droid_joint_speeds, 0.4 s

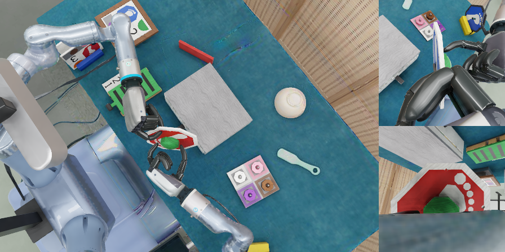R joints 53 -68 13 -73 -158 81 -52, 313 -42 287, 61 62 -50, -75 65 -12, 62, tips -26 81 130, -41 130 149, -39 76 93, -50 75 74, -64 75 60. L joints -51 -93 -68 -49 14 -97 165, 322 -1 330, 20 -67 -72, -72 -60 36, 6, tips 8 98 112, 33 102 143, 30 71 85, 43 79 70, 57 75 56. Camera 304 -154 1217, 10 14 -99, 82 -58 0

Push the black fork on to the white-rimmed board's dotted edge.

[-0.13, 0.16, -0.03, -0.19, -0.04, 0.03, -0.09, 0.37, 0.000, 0.000, 0.000, 0.000, 0.000, 0.000, 0.000, 0.000, 0.000, 0.000, 0.000, 0.000, 0.000, 0.000, 0.000, 0.00, 0.00, 0.00, 0.00, 0.00, 0.00, 0.00, 1.00, 0.000, 0.000, 0.000, 0.000, 0.000, 0.000, 0.000, 0.000, 0.000, 0.000, 0.000, 0.000, 0.000, 0.000, 0.000]
